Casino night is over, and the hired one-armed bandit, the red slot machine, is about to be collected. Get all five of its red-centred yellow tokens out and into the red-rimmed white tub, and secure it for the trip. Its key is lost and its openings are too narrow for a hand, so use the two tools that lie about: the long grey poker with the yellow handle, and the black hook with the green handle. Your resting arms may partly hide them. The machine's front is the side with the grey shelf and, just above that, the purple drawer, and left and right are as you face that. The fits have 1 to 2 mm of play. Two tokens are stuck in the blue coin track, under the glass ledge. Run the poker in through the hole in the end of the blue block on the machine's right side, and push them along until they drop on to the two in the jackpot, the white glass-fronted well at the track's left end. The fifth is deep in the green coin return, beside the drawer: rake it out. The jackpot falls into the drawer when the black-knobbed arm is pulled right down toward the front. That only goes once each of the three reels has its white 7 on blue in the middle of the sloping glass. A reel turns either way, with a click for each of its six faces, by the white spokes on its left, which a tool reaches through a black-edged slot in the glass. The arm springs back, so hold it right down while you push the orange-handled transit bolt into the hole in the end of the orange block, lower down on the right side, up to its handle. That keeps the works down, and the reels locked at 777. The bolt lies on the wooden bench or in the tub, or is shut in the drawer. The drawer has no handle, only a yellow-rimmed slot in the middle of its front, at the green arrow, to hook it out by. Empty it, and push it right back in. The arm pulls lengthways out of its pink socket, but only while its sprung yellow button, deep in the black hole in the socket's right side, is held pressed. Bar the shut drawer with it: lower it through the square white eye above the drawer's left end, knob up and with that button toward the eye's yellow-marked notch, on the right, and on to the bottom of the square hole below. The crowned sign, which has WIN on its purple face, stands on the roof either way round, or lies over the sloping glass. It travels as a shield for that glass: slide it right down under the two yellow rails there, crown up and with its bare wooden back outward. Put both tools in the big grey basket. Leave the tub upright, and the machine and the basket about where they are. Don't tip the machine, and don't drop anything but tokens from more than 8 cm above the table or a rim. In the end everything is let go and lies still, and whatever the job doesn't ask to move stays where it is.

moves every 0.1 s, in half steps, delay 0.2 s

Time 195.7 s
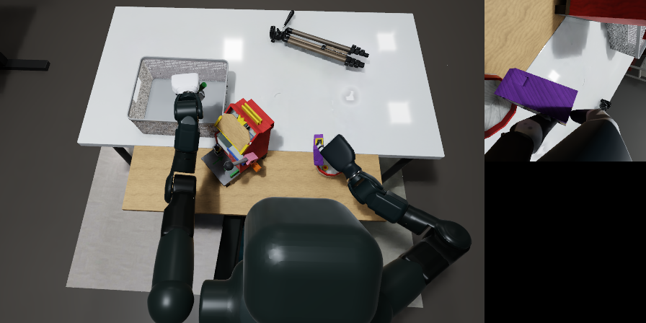C567 R566741373461566565449426545009e633715285 L460723415520583553457459581017e454720323

R532546480494500538496 L509502500
R534526488500502538496 L504500500
R538518491502502537496e489546459
R533518491501502539496e484548463
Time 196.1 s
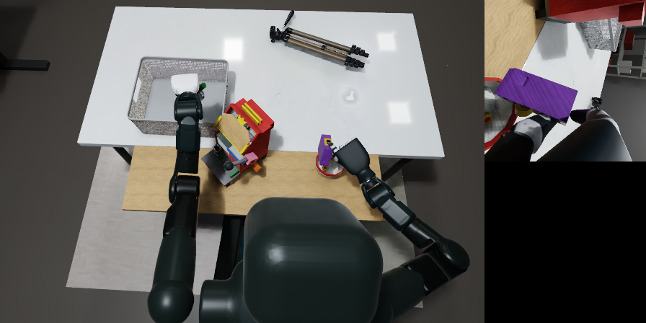C567 R573742372445552566472414544009e634723275 L460723415520583552457459581017e456721323

R531526490500502540496
R528532489500502540496 Le515502499
R530524494501502539496 Le518502500
R526526494501502535496 L507500501
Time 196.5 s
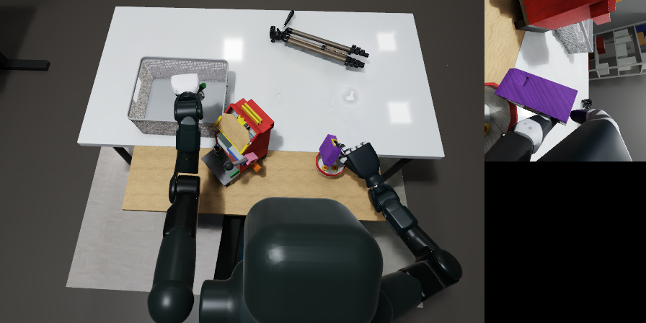C567 R578743371434535567493409541009e632730269 L460723415520583552457459581017e456721323

R521524497501502530496 L507498501
R516520497502502526496 L503496501
R508512498501500515496 L503496501
R507510496503500514496 L501496502
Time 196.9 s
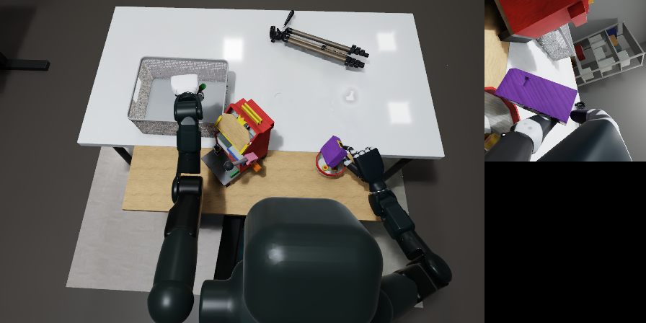C567 R584746370428515568517410539009e628736268 L460724415519583552457460581017e459721323

R513506498502502519496 L501496502
R513510498502502521496e493506508 L503496501
R512512497502500519496e494504510
R506510499500500509496 L501496502
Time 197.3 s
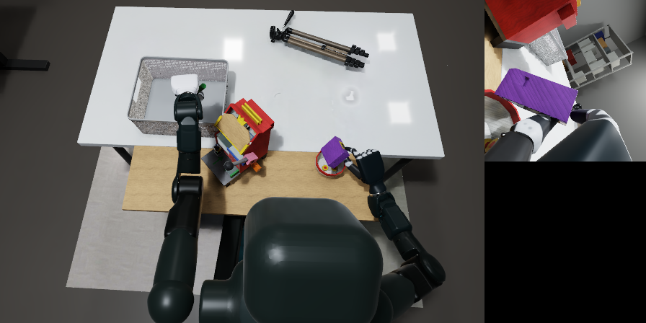C567 R586748370427506568529412538009e625739268 L460724415519583552457460581017e459721323

R504496505 L501496502
R500496500 Le512500501
R500496500 Le512500501
R500496500 L507498501
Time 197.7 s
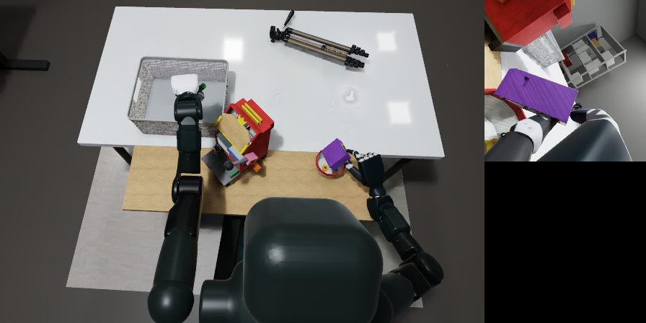C567 R587750369427502568534414539009e625739268 L459724415519583552457460581017e459721323

L505496502
L503496501
hold
hold
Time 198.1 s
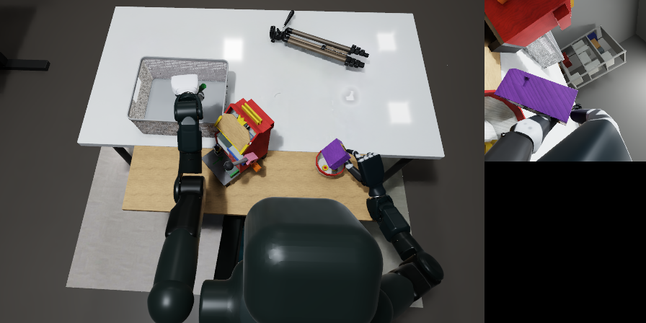C567 R587750369427502568534414539009e625739268 L460724415519583552457460581017e460721323

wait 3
L497526512
L493554523
L494556516
R492474502500500487496 L493566512
R484450503498500474496 L493568521
R487450500500498478496e538450501 L494556516
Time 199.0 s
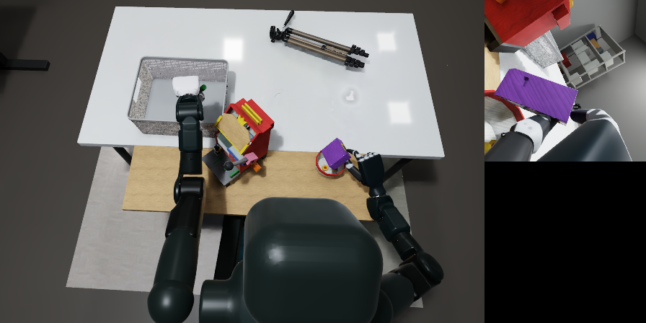C567 R587749369427502568534414539009e625738268 L459731418519583553458458580017e460722322

R484462490504492471496e535450503 L495556509
R470472484504488462496 L495556513
R460492473511484463496 L498560510
R454516465516478468496 L499560507
